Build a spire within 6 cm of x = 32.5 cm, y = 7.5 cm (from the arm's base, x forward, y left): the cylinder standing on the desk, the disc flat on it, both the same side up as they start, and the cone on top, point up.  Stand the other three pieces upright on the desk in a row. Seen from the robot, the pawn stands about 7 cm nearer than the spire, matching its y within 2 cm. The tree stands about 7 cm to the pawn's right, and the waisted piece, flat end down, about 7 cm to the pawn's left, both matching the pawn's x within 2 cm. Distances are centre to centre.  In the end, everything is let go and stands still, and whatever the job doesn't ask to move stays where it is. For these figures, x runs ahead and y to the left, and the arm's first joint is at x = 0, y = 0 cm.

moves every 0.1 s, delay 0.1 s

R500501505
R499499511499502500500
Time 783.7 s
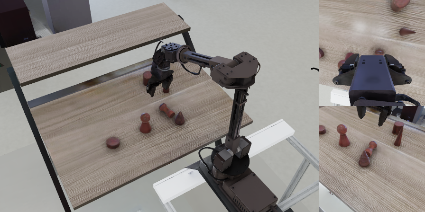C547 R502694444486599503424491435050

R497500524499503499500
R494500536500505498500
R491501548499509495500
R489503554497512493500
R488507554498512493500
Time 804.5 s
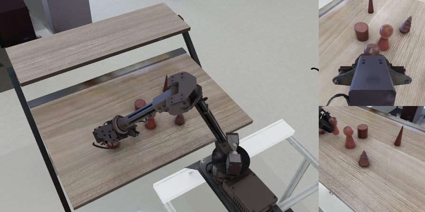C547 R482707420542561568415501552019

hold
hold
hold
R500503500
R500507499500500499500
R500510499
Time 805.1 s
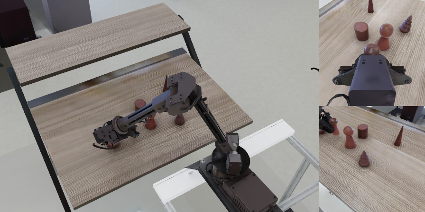C547 R482708420542560568415501552019

R500511499
R499508499
R500504500
R499502500500499500526
R500501500500499500526
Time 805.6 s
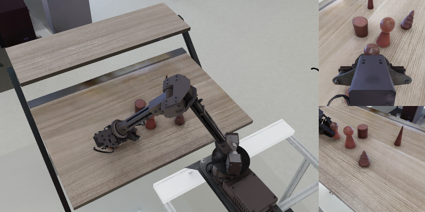C547 R482712420542560568415502552023

R500500500500500500517
hold
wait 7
R499492498
R498484496500501500500
R493476493488498505500
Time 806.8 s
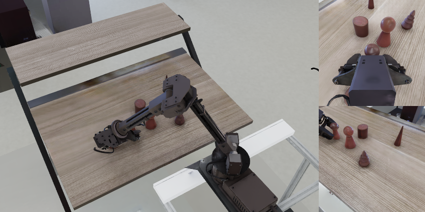C547 R482712420543559568414502552044

R488471491477495510500
R481470491470494517500
R479475490467493519500
R478486491467492519506
R475494492468492520506
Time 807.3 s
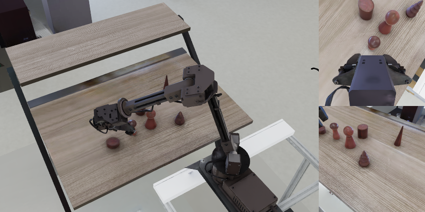C547 R476704411525590535408510539045

R480509494472493516500
R485519496476494514500
R493517500487498507500
R500514505497501501500
R503509503
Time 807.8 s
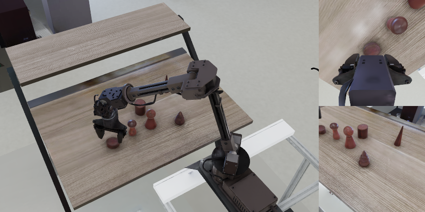C547 R467708407500600498404501527050

R502504501
hold
hold
hold
R501501502
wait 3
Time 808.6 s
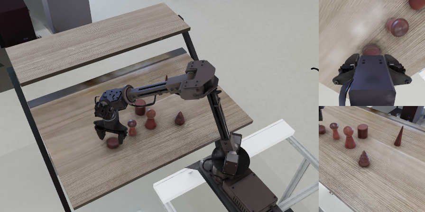C547 R467709407501600498404501527050

hold
R500504500
R500507501
R500512500
R500514500
R501513500500501500494
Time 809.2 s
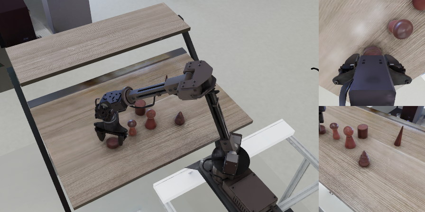C547 R467713408500600498404501527050

R500509500500501500494
R500504500500500500488
R500501500500500500488
R500500500500500500488
R499499500500500500488
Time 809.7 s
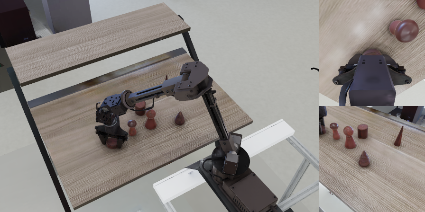C547 R467716408500600498404501527039

R500500500500500500494
R500492500500501500494
R500485499499500500494
R500473501500501501504
R501464503
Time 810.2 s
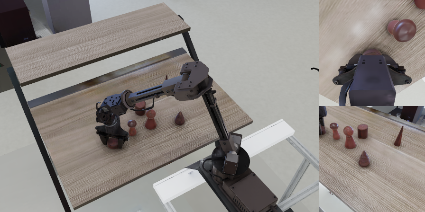C547 R469715407503600497404504527039

R503453512501504503500
R507450520501507503500
R515459534501510503500
R520469544502510503500
R526486551502511502500
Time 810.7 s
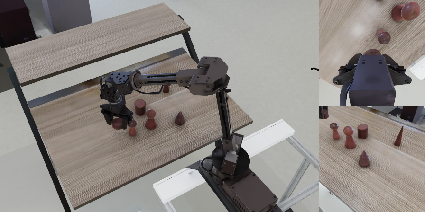C547 R474698415503600496406504535039

R527498555502512502500
R525502551501511502500
R522502547502509502500
R517508534501506501500
R514514524500505500500
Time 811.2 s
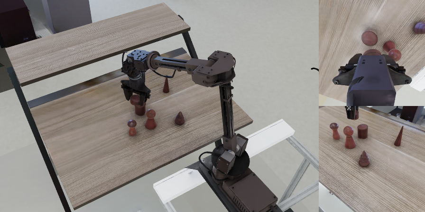C547 R486698437501600497413502549039

R507513513
R503510505
R500505501
hold
hold
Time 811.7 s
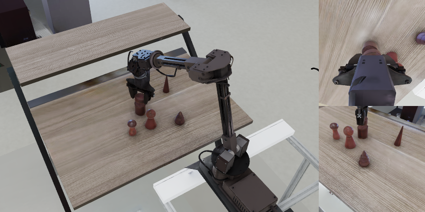C547 R488702442500600498414501552039

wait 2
R498504498
R497507497500498500500
R498510497
R499510498
R499507498
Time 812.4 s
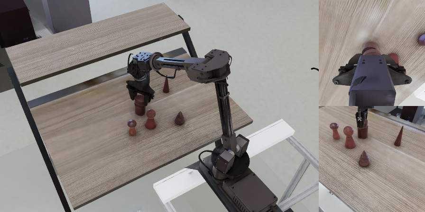C547 R488704442500600498414501551039

R499505499
R499502499500500500514
R499501499500500500512
R499501499500500500508
R499500498
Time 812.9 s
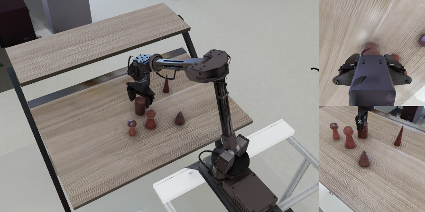C547 R488706442500600498414501551050

hold
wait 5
R500492500
R500484500
R505478499
R511474499500500500500
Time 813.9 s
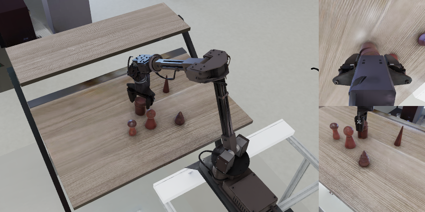C547 R489705441501600496414503551050

R524473495501496501500
R537478490501492501500
R547485488502491501494
R550490488504489502494
R548495488503490502500
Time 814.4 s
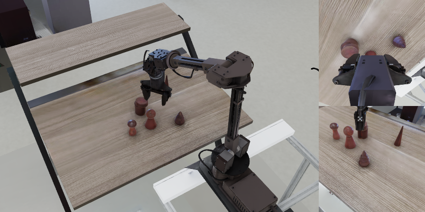C547 R503697435502600496407503538046

R544498489502493501500
R533504493502496500500
R525509495502498500500
R514510498
R507510500500500500500
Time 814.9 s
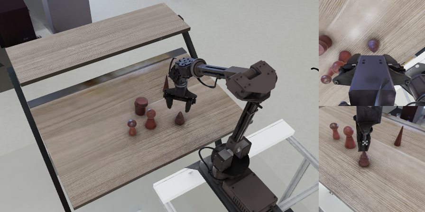C547 R519700430501600497404502527045

R502504502
R502501501
R502500501
R501499501
R502499501
R502499501
R501499501
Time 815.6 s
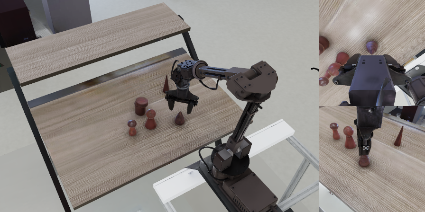C547 R520701430500600498404501527044

hold
hold
R501504500
R500508501
R500517501500501500500
R499525501
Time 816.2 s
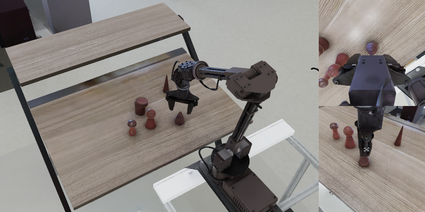C547 R520703431499600499404500527044

R501525499498502499500
R501521499
R500514499499501500494
R500510499499500500494
R500506499499500500488
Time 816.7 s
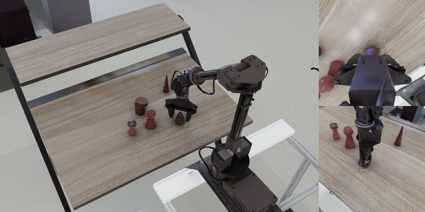C547 R520712431500600499404500527041

R500504499499500500488
R500502500499501500488
R499501500500501500488
R500501499500501500488
R500501500500500500494
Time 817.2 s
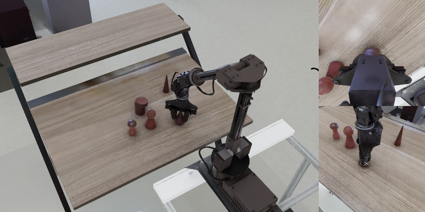C547 R520712431500600498404500527026

R499494500500500500494
R499486499499500500494
R489484504500492501504
R479484508500485501500
R476486513502481500500
